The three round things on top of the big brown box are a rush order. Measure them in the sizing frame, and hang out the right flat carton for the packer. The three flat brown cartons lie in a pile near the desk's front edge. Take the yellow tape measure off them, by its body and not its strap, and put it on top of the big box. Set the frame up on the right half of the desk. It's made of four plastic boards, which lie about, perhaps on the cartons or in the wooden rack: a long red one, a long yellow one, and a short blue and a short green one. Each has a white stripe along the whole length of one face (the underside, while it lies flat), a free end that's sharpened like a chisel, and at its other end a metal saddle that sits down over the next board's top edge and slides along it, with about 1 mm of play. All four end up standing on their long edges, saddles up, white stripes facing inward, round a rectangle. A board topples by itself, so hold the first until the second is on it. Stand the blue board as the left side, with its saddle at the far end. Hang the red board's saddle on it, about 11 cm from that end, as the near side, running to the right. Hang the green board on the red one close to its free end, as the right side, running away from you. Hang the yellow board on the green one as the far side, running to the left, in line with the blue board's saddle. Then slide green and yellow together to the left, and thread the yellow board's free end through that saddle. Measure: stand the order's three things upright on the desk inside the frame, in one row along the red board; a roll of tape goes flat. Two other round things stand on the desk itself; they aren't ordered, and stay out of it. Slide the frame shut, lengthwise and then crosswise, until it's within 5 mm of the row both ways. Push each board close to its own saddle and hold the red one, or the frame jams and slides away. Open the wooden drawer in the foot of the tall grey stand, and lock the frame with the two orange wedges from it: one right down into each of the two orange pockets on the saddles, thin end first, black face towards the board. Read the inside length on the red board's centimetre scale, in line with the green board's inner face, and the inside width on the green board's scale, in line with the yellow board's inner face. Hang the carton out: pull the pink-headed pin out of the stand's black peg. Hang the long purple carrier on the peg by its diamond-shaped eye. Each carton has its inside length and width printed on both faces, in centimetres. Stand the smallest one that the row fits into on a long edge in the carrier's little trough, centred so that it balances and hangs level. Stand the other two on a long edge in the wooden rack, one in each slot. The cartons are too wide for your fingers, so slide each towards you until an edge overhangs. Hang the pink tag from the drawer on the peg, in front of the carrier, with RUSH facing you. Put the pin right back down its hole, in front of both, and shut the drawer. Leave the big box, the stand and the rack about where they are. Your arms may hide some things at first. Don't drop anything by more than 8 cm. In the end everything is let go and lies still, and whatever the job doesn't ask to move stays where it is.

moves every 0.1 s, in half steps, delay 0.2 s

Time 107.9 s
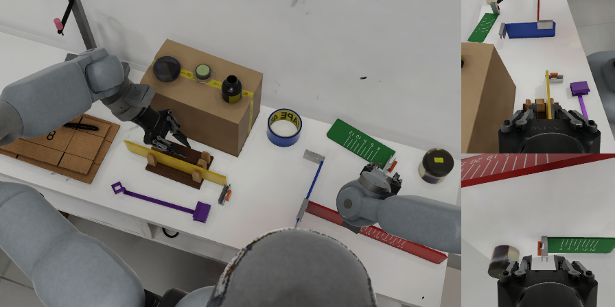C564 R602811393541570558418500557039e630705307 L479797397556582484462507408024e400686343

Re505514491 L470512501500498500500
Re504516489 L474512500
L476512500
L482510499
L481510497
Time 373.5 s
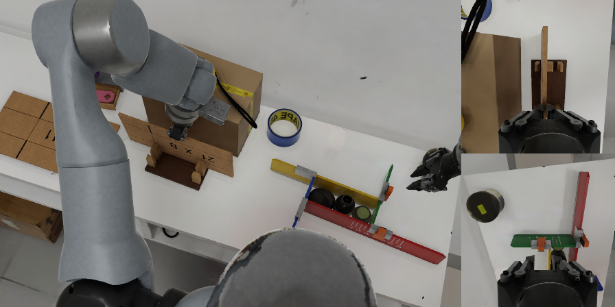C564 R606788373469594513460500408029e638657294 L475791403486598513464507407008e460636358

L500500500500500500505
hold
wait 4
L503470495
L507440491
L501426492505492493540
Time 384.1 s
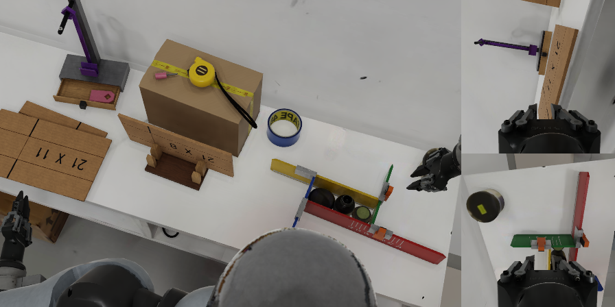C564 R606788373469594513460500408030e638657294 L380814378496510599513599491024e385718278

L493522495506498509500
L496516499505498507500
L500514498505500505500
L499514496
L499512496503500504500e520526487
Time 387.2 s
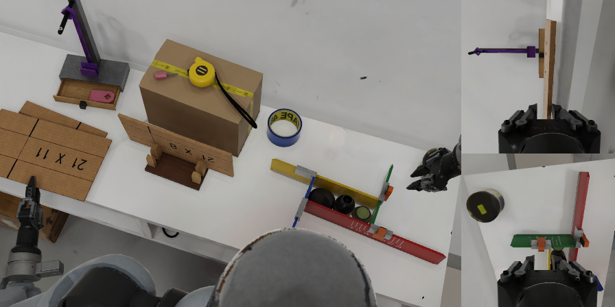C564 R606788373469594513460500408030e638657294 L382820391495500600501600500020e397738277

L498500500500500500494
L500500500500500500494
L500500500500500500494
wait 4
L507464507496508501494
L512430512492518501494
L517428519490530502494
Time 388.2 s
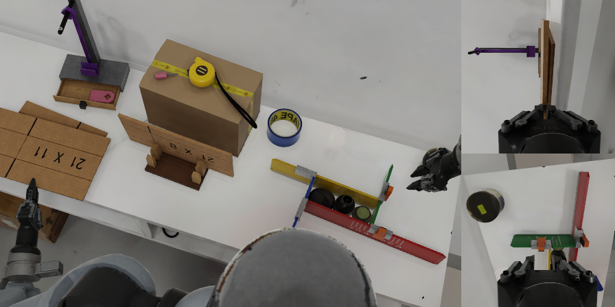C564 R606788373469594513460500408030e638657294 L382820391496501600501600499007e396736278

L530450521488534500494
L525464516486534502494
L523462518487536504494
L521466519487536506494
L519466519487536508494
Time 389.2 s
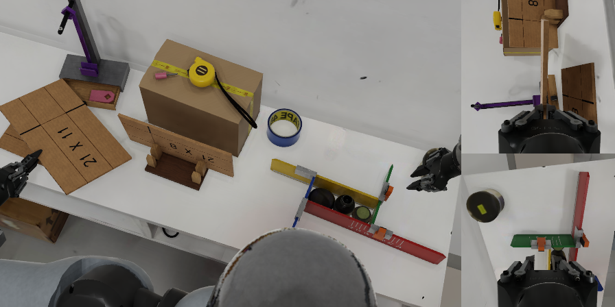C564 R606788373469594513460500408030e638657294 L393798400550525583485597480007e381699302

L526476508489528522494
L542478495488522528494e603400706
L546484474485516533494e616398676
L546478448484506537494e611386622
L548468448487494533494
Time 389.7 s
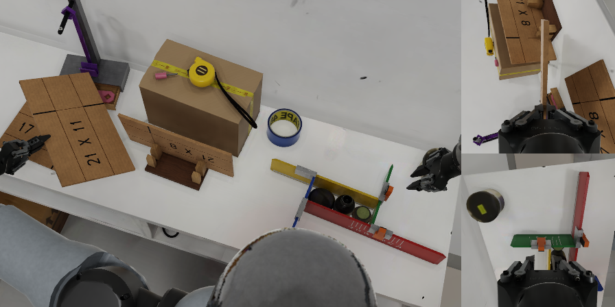C564 R606788373469594513460500408030e638657294 L400791403560542568461590479007e392679332

L541484453488490516494
L542482457488488514494e546426511
L544476458489484520494e558410505
L547470468492486515494
L550476461488484514494
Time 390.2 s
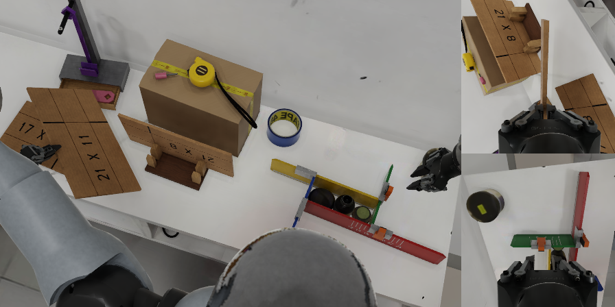C564 R606788373469594513460500408030e638657294 L409784394544561566442575469007e413655349

L553472463487480518494
L556474469490486512494
L557480466487484510494
L557474475486480514494
L562474482489486510494e569436477
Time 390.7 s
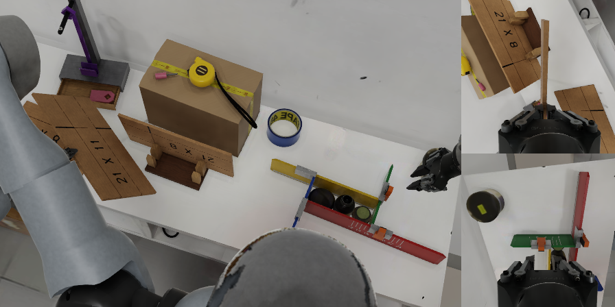C564 R606788373469594513460500408030e638657294 L420777387524572565437563454007e432637351

L560480480487484510494e567438467
L563476486484480515494
L565476489487488510494
L565482491487486508494
L566482497484482511494
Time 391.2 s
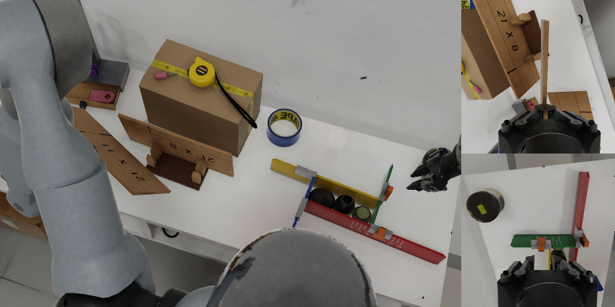C564 R606788373469594513460500408030e638657294 L433771384504581558439548437007e452621344

L569482503487488508494e525456443
L566484505487488508494e494466448
L569484511483482507494
L570482521487488506494
L567482526487488508494e490496491
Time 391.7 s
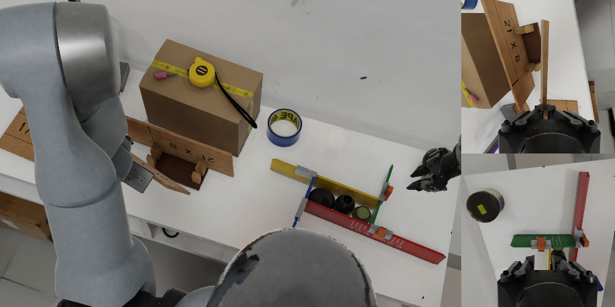C564 R606788373469594513460500408030e638657294 L447768382488589545448532421007e462611333

L566484522483484509494e475504506
L572482531488486504494
L562490532489488506494
L553498526489490506494e505522534
L547498529492492503494e490524536
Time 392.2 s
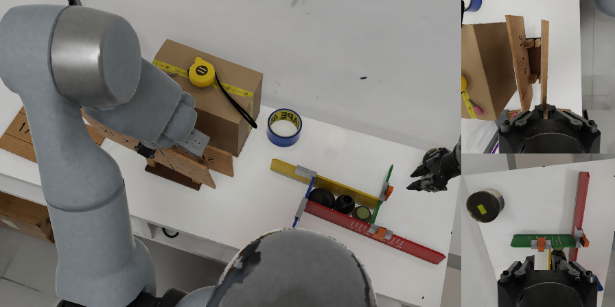C564 R606788373469594513460500408030e638657294 L463764386476593529457517411007e465610332

L538500520492492501494
L525500514494494501494
L512506514
L506512511e493516519
L504514510e491516522
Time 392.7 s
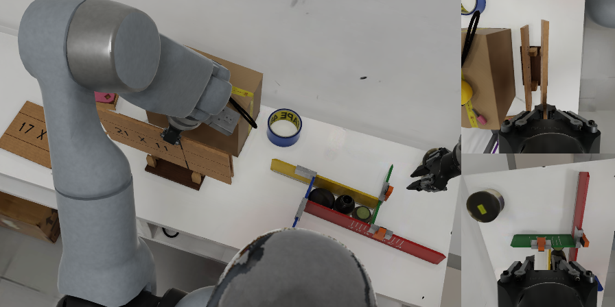C564 R606788373469594513460500408030e638657294 L472764390472594520463509408007e467614337

L505512507
L503512508
L503512508
L503510508
L503508506
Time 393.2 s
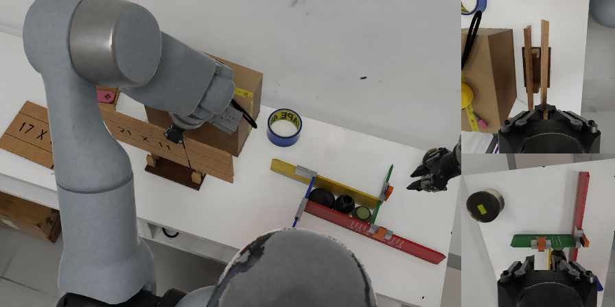C564 R606788373469594513460500408030e638657294 L473767392472594520463509407007e467617341

L503504504
hold
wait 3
L500506500500498502494
L500512500
L500514502498498502494
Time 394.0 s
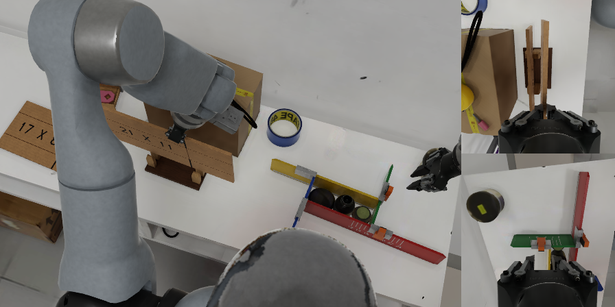C564 R606788373469594513460500408030e638657294 L473769393472594520464509407007e468618343

L500512502
L500510502
L500512502
L500512502
L500512502
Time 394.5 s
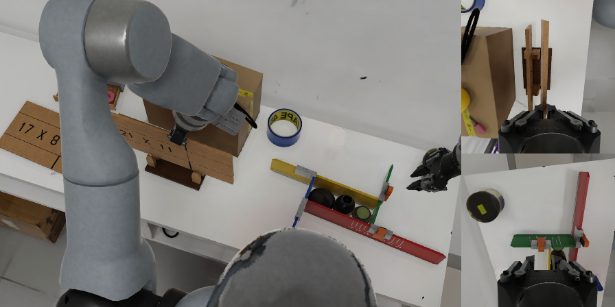C564 R606788373469594513460500408030e638657294 L473772393470594519465508407007e469621345

L500512502
L500512500
L500512500
L500512502
L500514502
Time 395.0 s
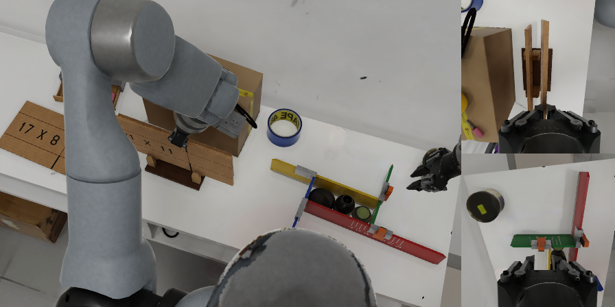C564 R606788373469594513460500408030e638657294 L473775393470593519465508407007e470623348

L500514502
L500512500
L500512502
L500512502
L500512500
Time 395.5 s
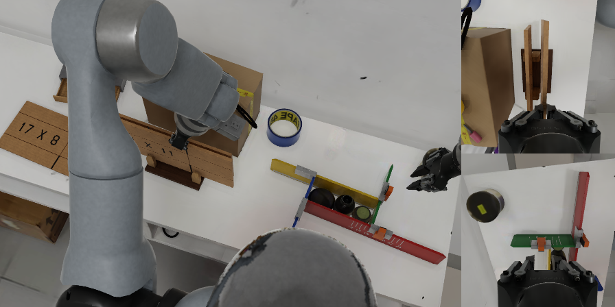C564 R606788373469594513460500408030e638657294 L474778394470594519464508407007e471625350

L500512500
L500514502
L500514502
L502512502
L500512500
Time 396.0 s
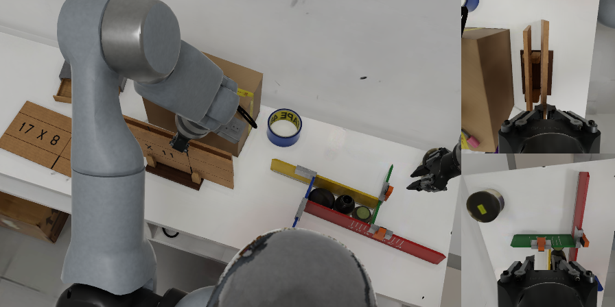C564 R606788373469594513460500408030e638657294 L474781394470594519464508407007e471627352

L500512502
L500508500
hold
L500500500
hold
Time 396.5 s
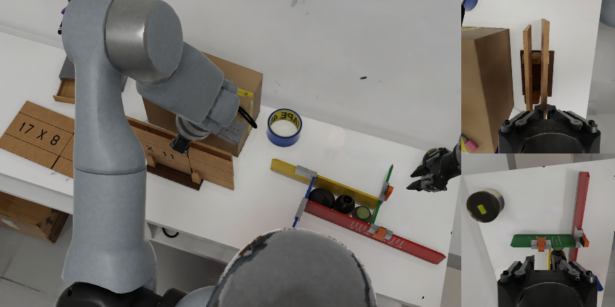C564 R606788373469594513460500408030e638657294 L473783394470593519465508407007e472629353

hold
hold
L500500500500500500520
L500500500500500500520
L500500500500500500517
L500500500500500500505
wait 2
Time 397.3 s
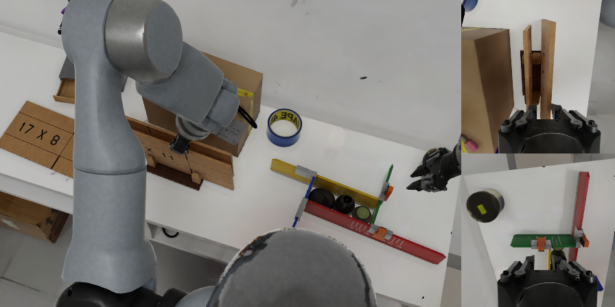C564 R606788373469594513460500408030e638657294 L474783394470593519465508407025e471628353

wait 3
L509472494
L518444489
L502430489503494491540
L476434488503488483540
L445452489504480477540
L436466492506478473535
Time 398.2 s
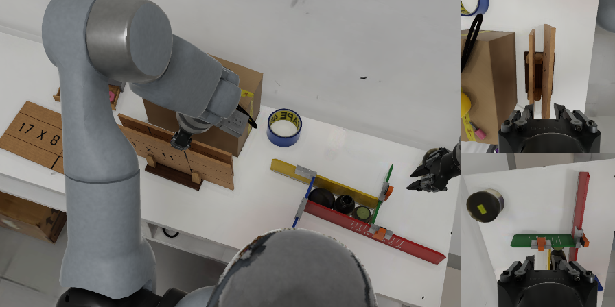C564 R606788373469594513460500408030e638657294 L475773393474594520468511406045e467622346

L454482493503486481524
L455494497503486483513e446490470
L441500501505482479500e428498467
L441502500504482485500
L450510502506484485500
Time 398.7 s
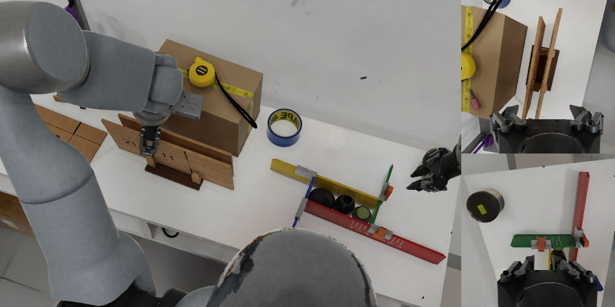C564 R606788373469594513460500408030e638657294 L464766393488597521482519403090e447616336

L444516507507482483500
L441518501504482485500
L447522509506482485500e435528484
L442528516507478483500e427536486
L443530511506480485500
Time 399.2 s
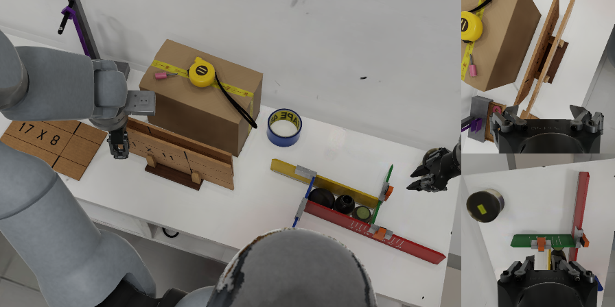C564 R606788373469594513460500408030e638657294 L448770394500597525503525403090e428619331

L446530519508482487500
L447538521510478484500
L448538517506480487500
L453538520506480487500
L452540528508478487500
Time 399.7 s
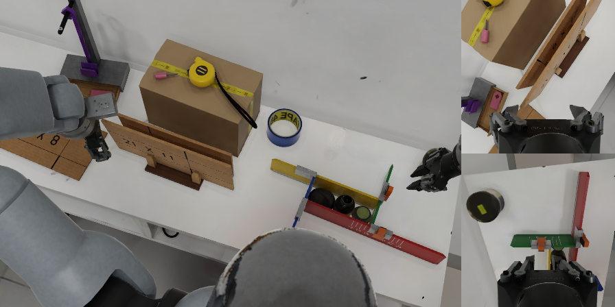C564 R606788373469594513460500408030e638657294 L435779398509594532524529407090e413629328

L455540522506480487500
L458540527506478487500e455554495
L457546531506476485500
L462540527506480487500
L463540532506478489500
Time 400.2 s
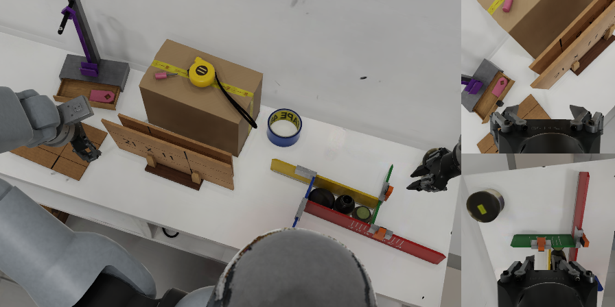C564 R606788373469594513460500408030e638657294 L425789404514591539545529415090e403641328

L466546538504476487500
L469540533502480488500
L468536540502480488500
L469542548502476486500
L470540539500478488500
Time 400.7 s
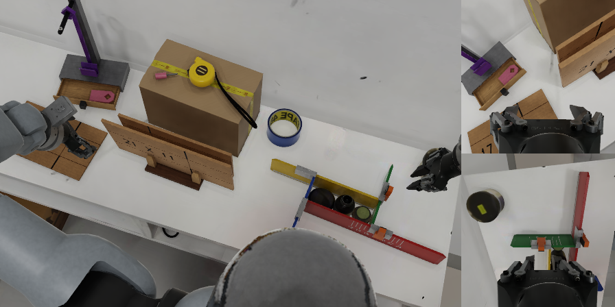C564 R606788373469594513460500408030e638657294 L417799412517588545563525427090e393658327

L469534544498478490500
L466534552496476488500
L467532548496478488500
L458526552494476489500
L459520557492476487500
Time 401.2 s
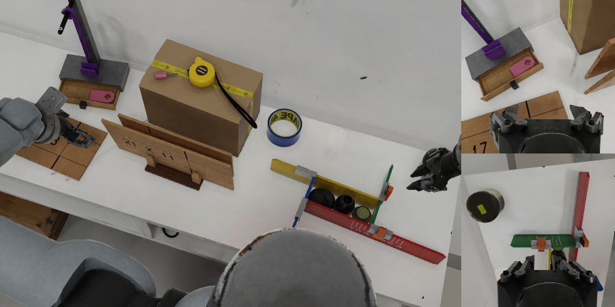C564 R606788373469594513460500408030e638657294 L411810422517587545578516440090e386683321

L461518557492478489500
L471510535495486495500
L476510524495488497500
L475512520493490497500
L477512520493490495500
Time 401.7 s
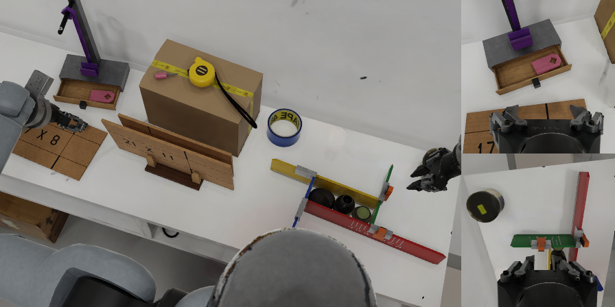C564 R606788373469594513460500408030e638657294 L403815432517589542587506452090e388710318

L479510518493492497500e517508530
L482508515496492499500e514502526
L486506510496494499500
L489506508
L491506508498496498500
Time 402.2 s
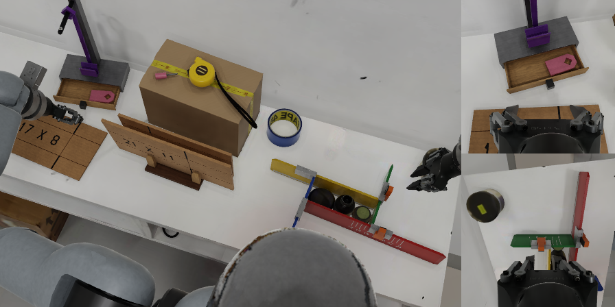C564 R606788373469594513460500408030e638657294 L398818437516591539591502458090e393714324

L489506508498496498500
L491506508496496499500
L493504505
L496500503e501490508
Le497488505
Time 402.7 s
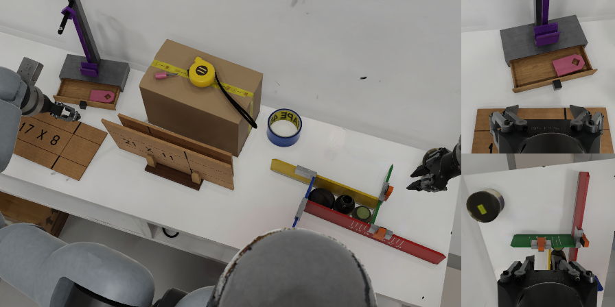C564 R606788373469594513460500408030e638657294 L396819439516591537592500460090e396717327

L496498501
hold
hold
hold
L499512506
